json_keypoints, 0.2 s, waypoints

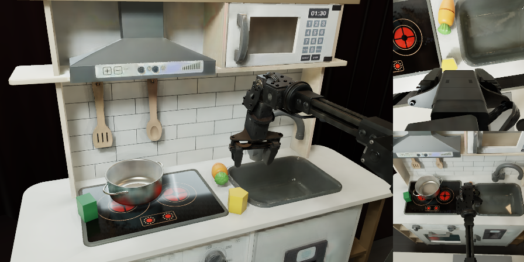R 284 -15 117, 22 -5 -97, -22 -97 0, 50. Camera -182 318 407, 84 -39 -39, -41 -91 2
{"arm": {"points": [256.6, -8.7, 233.7, 291.4, 19.0, 116.9, 275.8, -49.0, 116.9]}}

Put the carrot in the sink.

{"arm": {"points": [309.5, -4.3, 213.5, 346.5, 19.9, 96.6, 325.7, -46.7, 97.0]}}
